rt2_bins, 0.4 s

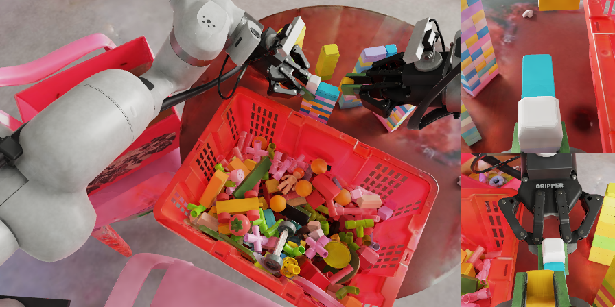R 502 -256 265, 30 81 -50, 93 -36 -2, 23. L 541 -194 175, -33 -81 -49, -93 38 1, 24. Camera 102 -74 878, 37 6 -93, 6 -100 -4

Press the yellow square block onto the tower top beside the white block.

0 132 136 123 127 129 127 254 128 128 128 128 128 128 255
